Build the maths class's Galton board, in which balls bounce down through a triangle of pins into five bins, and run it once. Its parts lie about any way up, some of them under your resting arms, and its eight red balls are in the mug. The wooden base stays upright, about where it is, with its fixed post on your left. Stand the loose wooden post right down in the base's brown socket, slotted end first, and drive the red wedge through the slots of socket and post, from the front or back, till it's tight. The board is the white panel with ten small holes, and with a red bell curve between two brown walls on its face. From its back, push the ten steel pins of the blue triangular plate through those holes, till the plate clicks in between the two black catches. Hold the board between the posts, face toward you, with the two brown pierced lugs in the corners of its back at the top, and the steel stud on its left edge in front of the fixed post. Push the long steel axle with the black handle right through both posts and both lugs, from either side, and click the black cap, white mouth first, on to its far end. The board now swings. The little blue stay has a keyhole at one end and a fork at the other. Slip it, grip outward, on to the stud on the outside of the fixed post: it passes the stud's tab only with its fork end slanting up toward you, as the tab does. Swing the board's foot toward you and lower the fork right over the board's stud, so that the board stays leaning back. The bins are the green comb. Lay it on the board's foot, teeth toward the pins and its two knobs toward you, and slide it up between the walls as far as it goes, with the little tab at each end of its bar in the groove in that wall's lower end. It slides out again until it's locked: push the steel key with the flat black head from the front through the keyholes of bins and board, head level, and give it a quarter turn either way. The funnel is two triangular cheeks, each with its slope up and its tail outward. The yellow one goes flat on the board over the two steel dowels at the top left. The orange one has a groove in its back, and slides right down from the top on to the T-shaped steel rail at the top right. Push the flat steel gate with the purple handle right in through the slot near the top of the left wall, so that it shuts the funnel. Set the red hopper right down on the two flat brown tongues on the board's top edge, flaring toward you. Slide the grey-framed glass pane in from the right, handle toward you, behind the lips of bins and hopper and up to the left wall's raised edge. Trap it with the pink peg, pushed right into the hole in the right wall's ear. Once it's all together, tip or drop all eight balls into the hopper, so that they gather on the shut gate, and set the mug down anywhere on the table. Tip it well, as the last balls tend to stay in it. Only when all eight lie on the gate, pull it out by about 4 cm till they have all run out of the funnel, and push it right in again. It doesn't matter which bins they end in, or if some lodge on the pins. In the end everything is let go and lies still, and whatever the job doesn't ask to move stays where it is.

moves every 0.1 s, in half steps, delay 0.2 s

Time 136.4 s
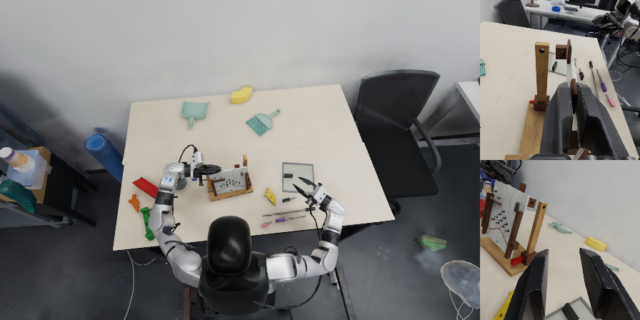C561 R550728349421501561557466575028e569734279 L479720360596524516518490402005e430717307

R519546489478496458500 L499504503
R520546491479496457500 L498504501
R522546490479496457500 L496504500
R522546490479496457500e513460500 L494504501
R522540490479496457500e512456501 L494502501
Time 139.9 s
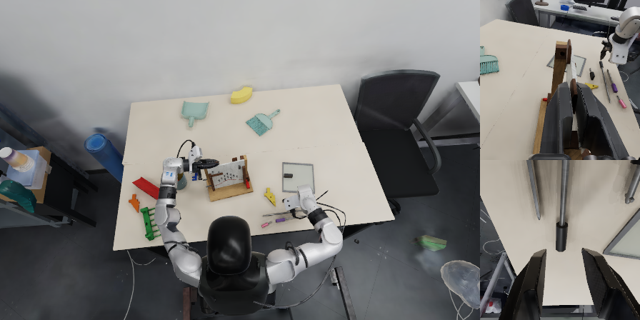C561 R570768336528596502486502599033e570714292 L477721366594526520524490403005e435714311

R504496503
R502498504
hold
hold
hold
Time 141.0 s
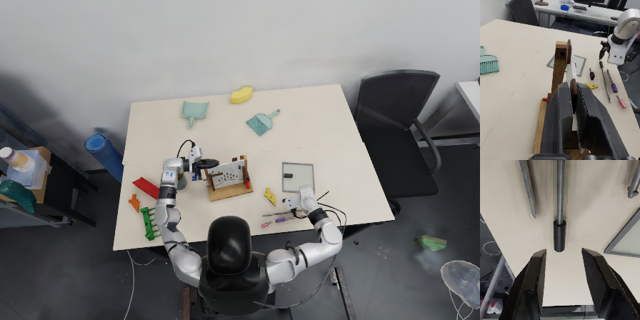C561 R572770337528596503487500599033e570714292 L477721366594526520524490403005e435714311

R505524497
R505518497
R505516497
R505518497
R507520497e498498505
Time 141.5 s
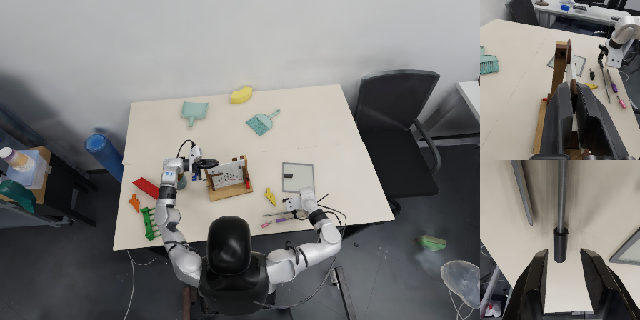C561 R573774337527596504487499599030e570716292 L477721366594526520524490403005e435714311

R505516497e498496505
R502512495496500502471
R501508493496502502471
R498504496499500503485
R498502496498500501488
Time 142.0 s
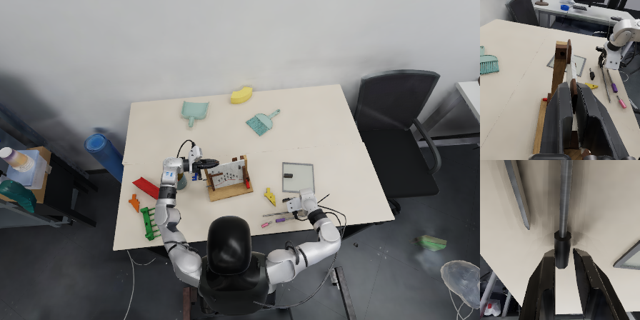C561 R574776337528596504486500599014e569716293 L477721366594526520524490403005e435714311

R496502497498500501488
R498502496498500501488
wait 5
R500476500
R498452501
R492432521514498502490
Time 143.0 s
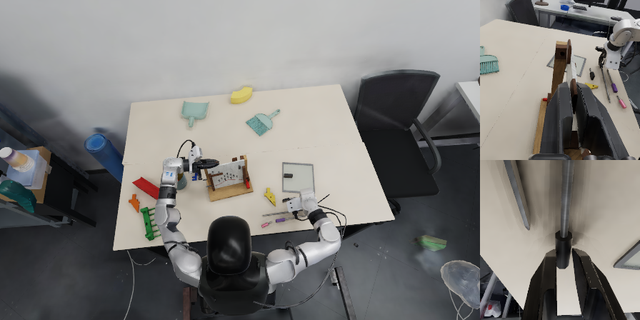C561 R574776337528596504486500599014e570715293 L477721366594526520524490403005e435714311

R487426542529498506490
R485434556539498508490
R480440565545496510490
R480442569546496509490
R482442569548498508490
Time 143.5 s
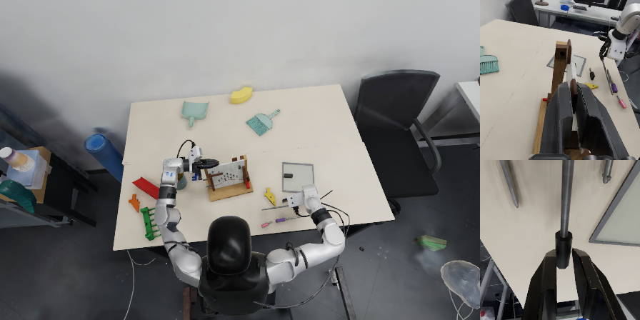C561 R572764344524595520485483597014e571710291 L477721366594526520524490403005e435714311

R485442567546498509490
R485442567546498509490
R487442566546498509490
R487442566547498506490
R483442566546498509490
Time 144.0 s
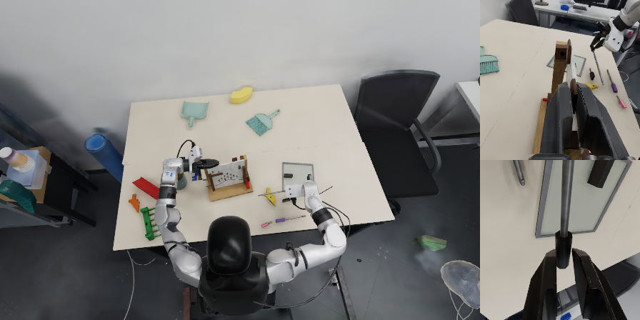C561 R568754357516585550485452587014e571709290 L477721366594526520524490403005e435714311

R483440566546498509490
R486438564548498508490
R491438564548500508490
R491436564548498508490
R491434564547498506490
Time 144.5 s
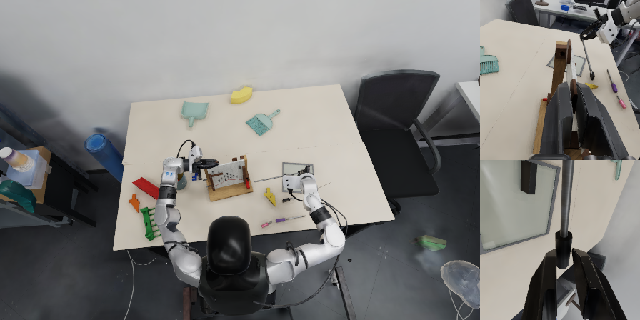C561 R563744371508566574488427567014e570712292 L477721366594526520524490403005e435714311

R491430564549498505490
R489428565551500505490
R491426564551500505490
R492426563551500505490
R499442540535500503490
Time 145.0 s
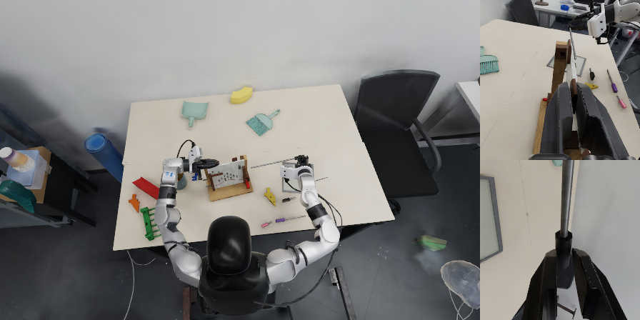C561 R559735384503540592493409540014e568716296 L477721366594526520524490403005e435714311

R505460520520500499490
R505470506510500498490
R503472505508500498490
R502472504508502498490
R503472505508502498490
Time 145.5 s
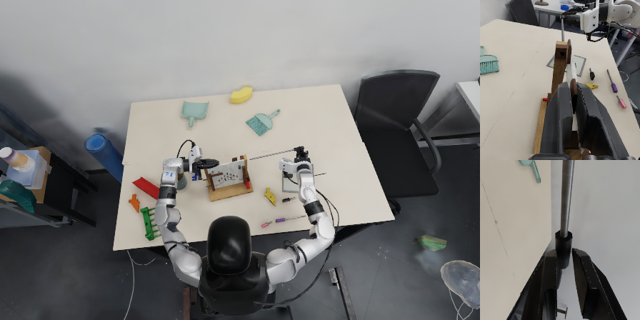C561 R559731389502529596495405529014e566718299 L477721366594526520524490403005e435714311

R502480504505500497490
R499488503
R500496500
hold
hold
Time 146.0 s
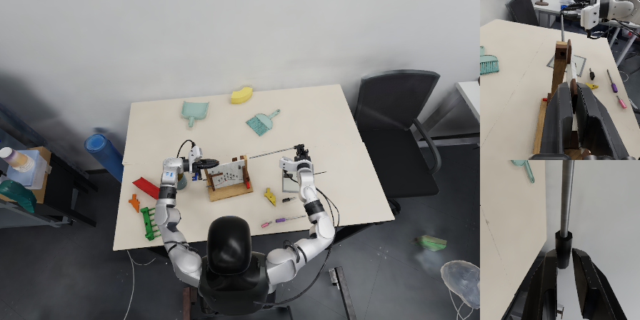C561 R558728389502526596494404527014e566718299 L477721366594526520524490403005e435714311

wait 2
R495498498 L500502500
R489498496500502500490 L501502502
R486498493497504499490
R491502495
R495504498
R497508499
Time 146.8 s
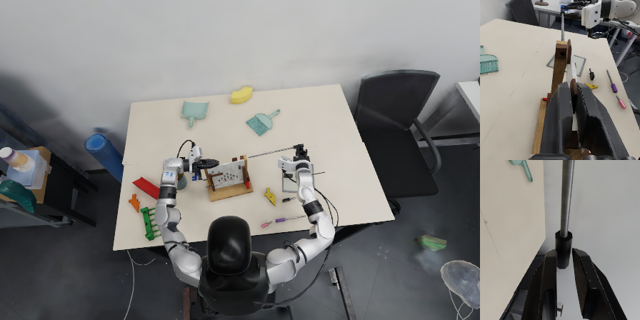C561 R557727389504526596494404526014e566718299 L477721367595526520524490403005e435714311

R496508500
R496506500
R497506499
R497504499
R498504501
hold
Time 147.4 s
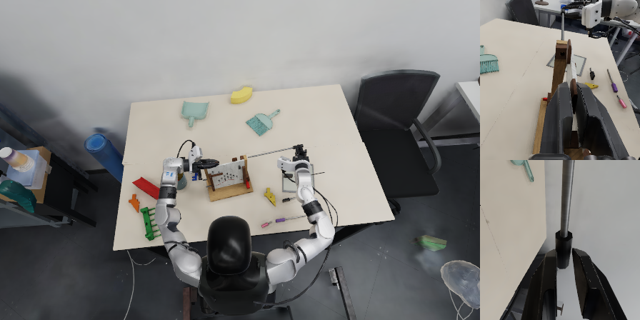C561 R557727388504527596494404527014e566718299 L477721367594526520524490403005e435714311

hold
hold
hold
R500500500
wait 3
R495498498
R492500497
R488500497
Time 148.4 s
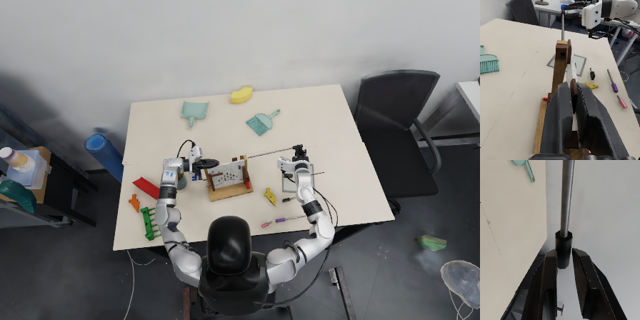C561 R557728389504527596494404527014e566718299 L477721367594526521524490403005e435714311

R488500497
R488502497
R488500497
R490498498
R496498500
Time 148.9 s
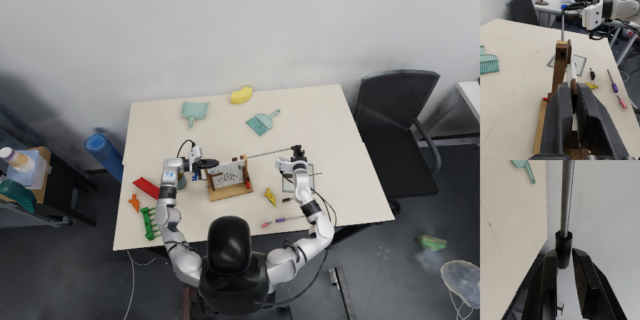C561 R555728388505527596494404528014e565718299 L477721367594526521524490403005e435714311

R496498500
R496498500
R496498500
R496498500
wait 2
R496498500
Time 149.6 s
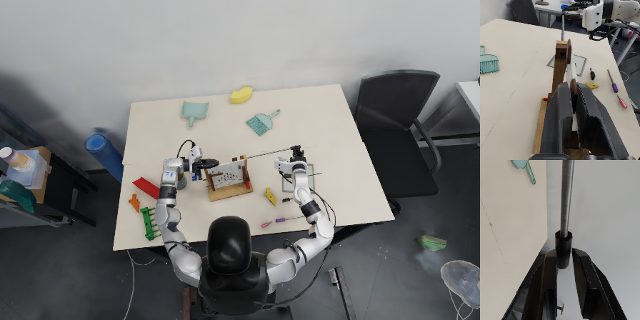C561 R554728388505527596494404528014e565718300 L477721367594526521524490403005e435714311

R493498499 L500500500499502498496
R488498499
R488498499
R495498498
R495498498
R492498497
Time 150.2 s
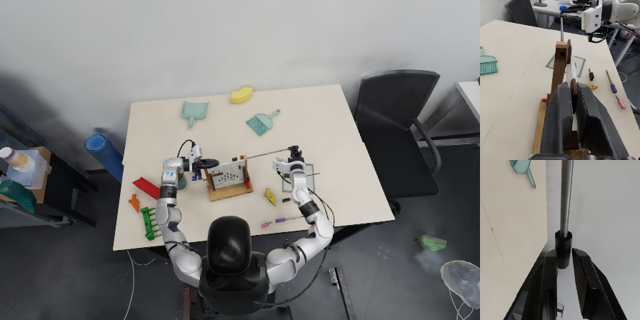C561 R552728387504527596494404527014e565719300 L477721367595525520523490403005e436714311

R493498499
hold
hold
hold
hold
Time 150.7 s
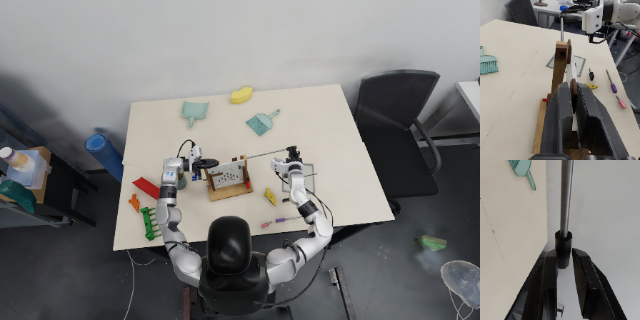C561 R550728387504527596494404527014e564719300 L477721367595525520523490403005e436714311

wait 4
R487500495
R472500491
R459500488
R455500488
R457502489
R457502489
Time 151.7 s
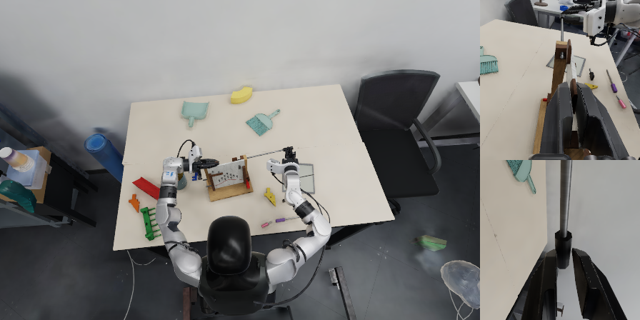C561 R544727386504527596494404527014e563720302 L477721367595525520523490403005e436714311

R459502488
R459502488
R459502488
R457502489
R456502488
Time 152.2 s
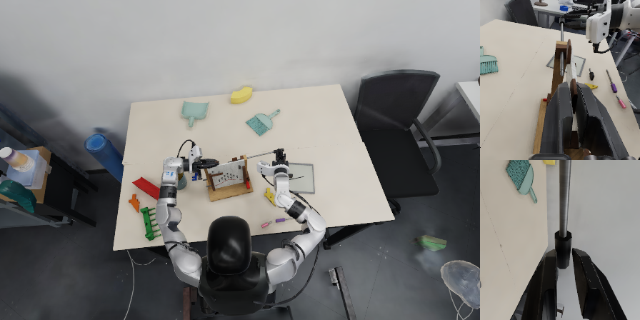C561 R535727383504527596494404528014e559721306 L477721367595525520523490403005e436714312

R456502488
R462502489
R467502491
R474500492
R484500494
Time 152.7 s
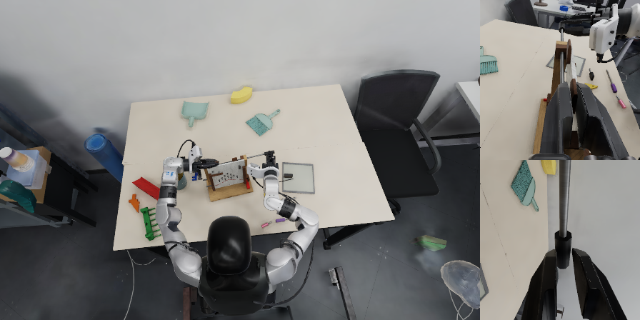C561 R526727381504527596494404528014e555721309 L477721367595525520523490403005e436714312

R487500495
R483500497
R480500494
R480500496
R482500495
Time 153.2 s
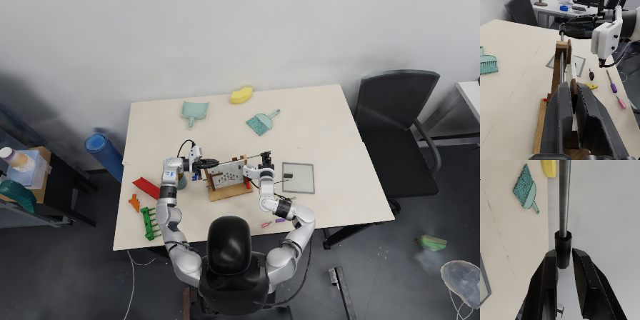C561 R522728380504528596494404528014e552721311 L477721367595525520523490403005e436714312

R485500496
R493500499
R496500500
R496500500
R496500500
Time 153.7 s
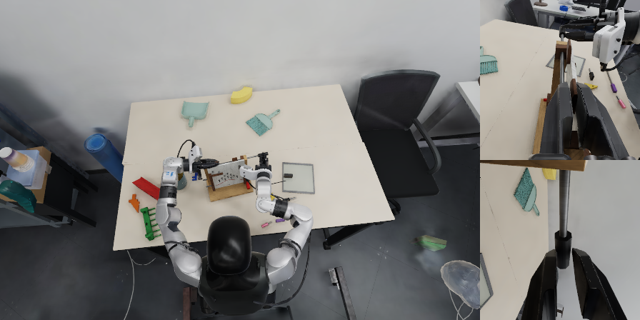C561 R520728380505527596494404528014e550721312 L477721367595525520523490403005e436714312

hold
hold
hold
hold
hold
R497502499
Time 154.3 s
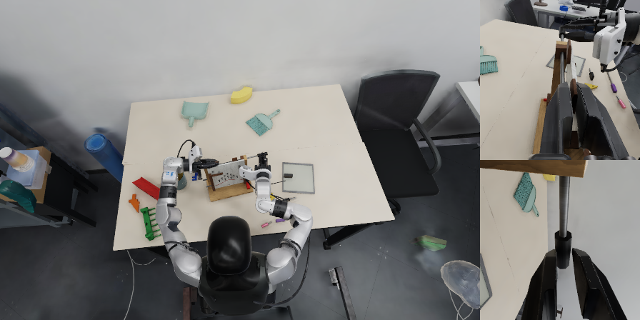C561 R520727380504527596493404527014e550721312 L477721367595525520523490403005e436714312

R496504500499500503490
R497504499
hold
R499502498
R495502498
R492502497
R492502497
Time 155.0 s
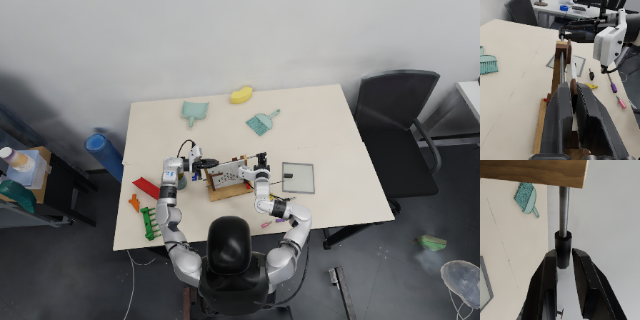C561 R519728379504527596494404527014e549721313 L477721367595525520523490403005e436714312

R495502498
R492500497
R493500499
R495500498e496508500
R496500500
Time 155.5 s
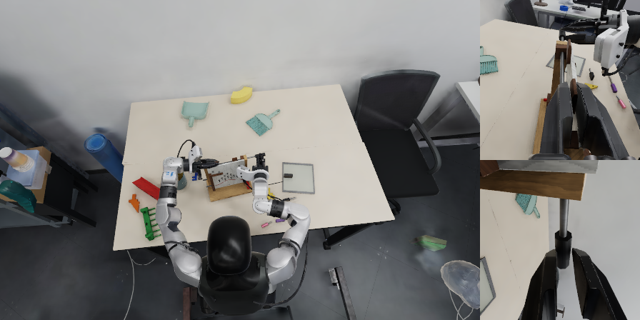C561 R518728379505527596495404528014e548721313 L477721367595525520523490403005e436714312

R496500500
hold
hold
hold
hold
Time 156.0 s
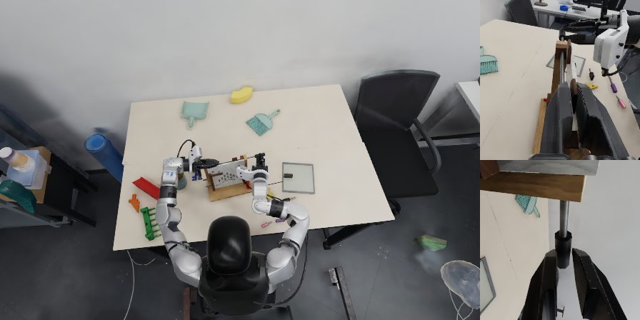C561 R517728379504527596495404528014e547722313 L477721367595525520523490403005e436714311

hold
R497500499
R495500498
R492500497
R490500498
R490500498
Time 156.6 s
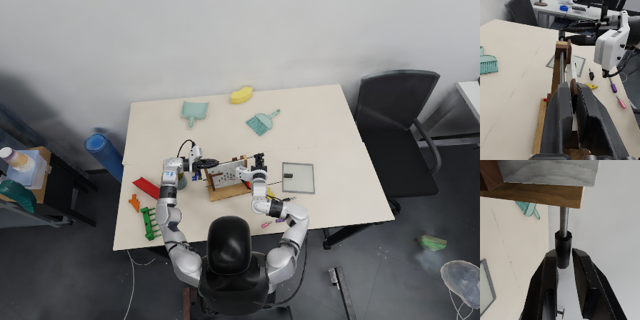C561 R516728379504527596495404527014e547722314 L477721367595525520523490403005e436714311

R490500498
R490500498
R490500498
R493500499e491510500
R493500499e493510499
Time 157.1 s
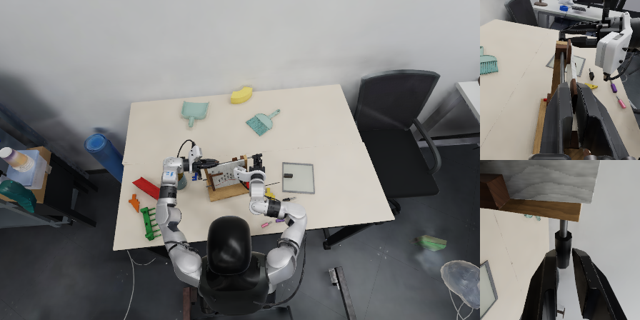C561 R515728378505527596496404527014e545722314 L477721367595525520523490403005e436714312

R494498501
hold
hold
hold
hold
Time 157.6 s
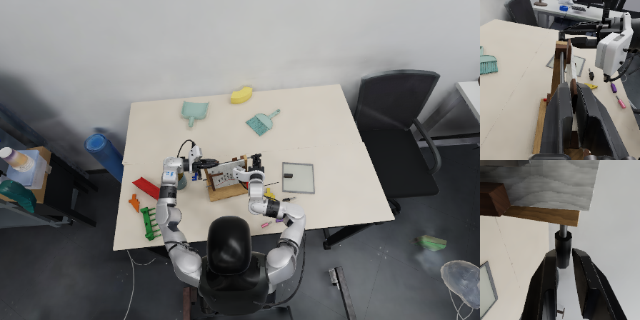C561 R514728378504527596495404527014e544723314 L477721367595525520523489403005e436714311

hold
R490500498 L500500500503500501496
R483500497 L500500500
R482500495 L501502497505500502496
R485500496
R482500495
R486500498
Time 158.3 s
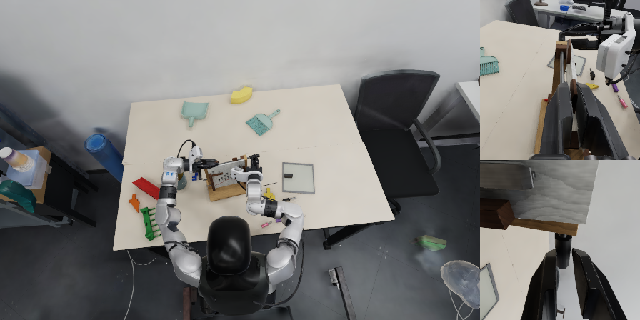C561 R511728378504527596495404528014e542724315 L477721367595525520523492403005e436714311

R490498498e487512500
R490498498e487516500
R495498498
hold
hold
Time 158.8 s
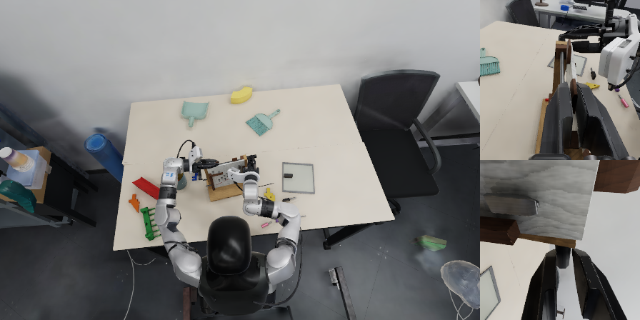C561 R509728377505527596495404528014e540725315 L477721367595525521523492403005e435714311

hold
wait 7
L500500500500500500515
L500500500500500500515
L500500500500500500511
hold
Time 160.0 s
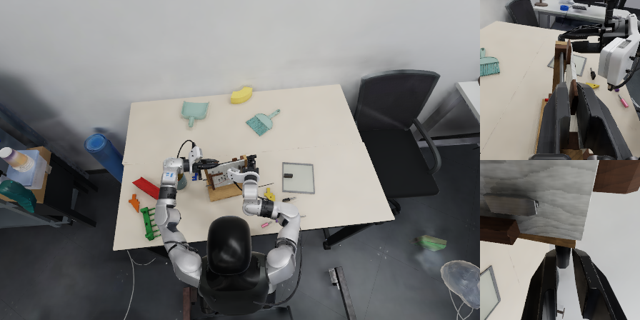C561 R509728377505527596495404528014e540725315 L477721366595525520523492403017e435714311

L476482496
L454464491
L444458471500498504500
L446468452499498507500
L473480457
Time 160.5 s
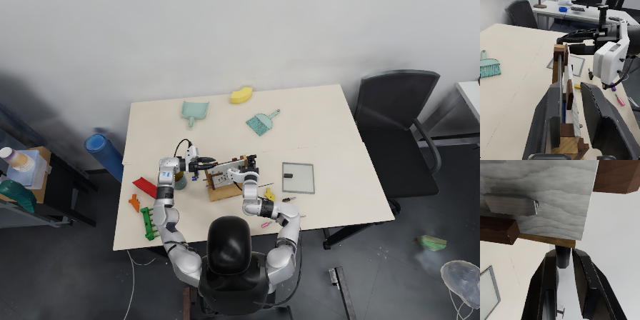C561 R509728377505527596495404528014e540725315 L473717365595525520523493403018e433713310

L496494449499502507507
L499504436500500509507
L499506423502500513500
L508512423502502510505
L505524427502502510505
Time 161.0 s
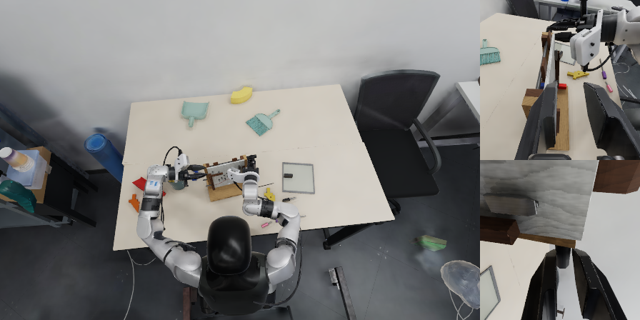C561 R509728377505527596495404528014e540725315 L466716352592534521525494403024e421712298

L504528434502502510500
L506534446505502506500e476484440
L504546456507500506500e481484447
L500554462506500504500
L501558469504500505505
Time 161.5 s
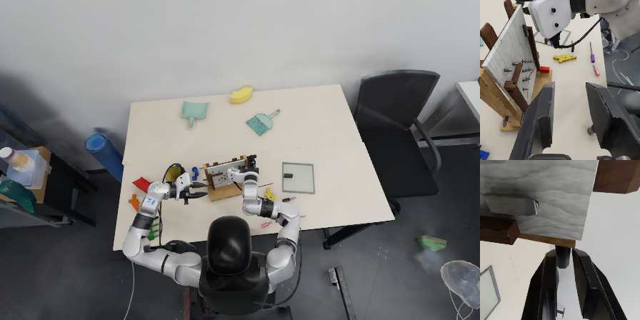C561 R509728377505527596495404528014e540725315 L467726338589541521525495403029e414711285

L498560472507500506505
L497560475505498506500
L494566474506498508500
L494568474506500508500
L494570474504500509500
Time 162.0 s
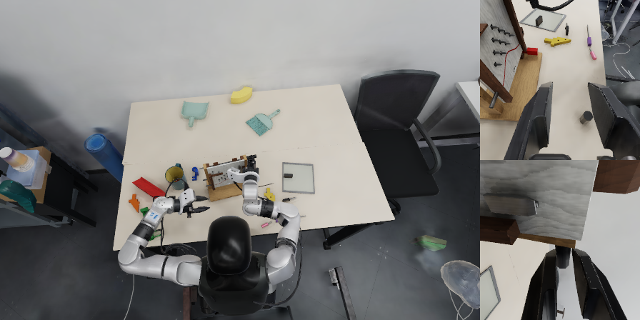C561 R509728377505527596495404528014e540725315 L467741330588543521525496403033e412711278

L494570474504500509505
L495574471504500509505
L493570472502500510500
L493548481502500508500
L490542485502498508500
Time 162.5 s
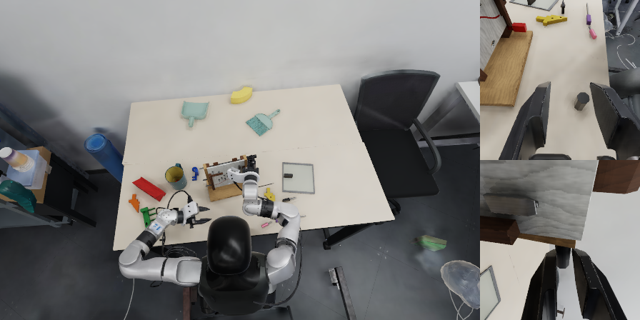C561 R509728377505527596495404528014e540725315 L468756323586546521525499403037e412715275

L492542484501498506500
L492542484501500506500
L492536488
L490532489499500507500
L490528489498498505500
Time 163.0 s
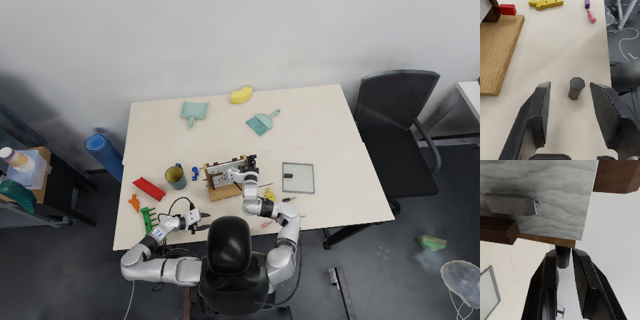C561 R509728377505527596495404528014e540725315 L468763321585548522525501403037e412718274

L492526488
L492526488
L493524490
L491522491498500505500
L492518493
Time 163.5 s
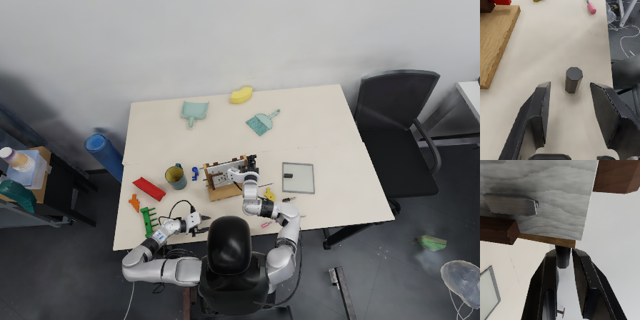C561 R509728377505527596495404528014e540725315 L467767319585548523525501403037e412720273

L492514493
L493510494
L493510494
L493510494
L493510494
L494506496
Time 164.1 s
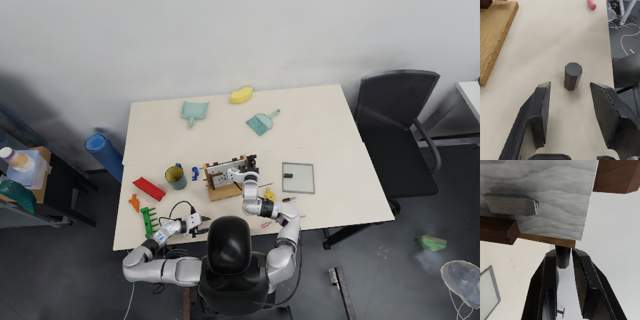C561 R509728377505527596495404528014e540725315 L467768319584549522525501403037e412721273

L496504497
hold
hold
hold
hold
